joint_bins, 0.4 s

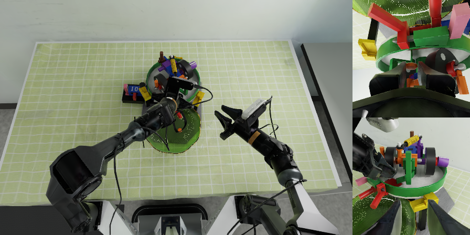R joints -11 65 -24 -75 -50 51, 300 -184 230, 76 60 -24, 62 -78 1, 26. L joints -47 108 -85 38 36 -54, 397 -33 176, 68 -21 -71, 31 95 1, 17. Camera -3 1 868, 41 -4 -91, -4 -100 3

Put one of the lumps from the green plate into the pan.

128 128 128 128 128 128 67 128 130 134 136 122 119 0
